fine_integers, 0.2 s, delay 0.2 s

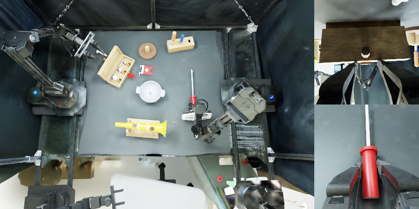R -27 -220 14, 89 2 -45, 2 -100 0, 22. L 208 278 100, -39 -76 -52, 89 -45 0, 32. Camera -266 -8 1058, 21 -1 -98, -1 -100 1
-2684,-21958,1439,-26631,-264,-16483,2155,20788,27766,10008,20113,12391,-11397,3159

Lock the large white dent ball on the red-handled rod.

-2713,-21958,1446,-26631,-267,-16482,0,19262,24842,13111,22384,13533,-9070,3158
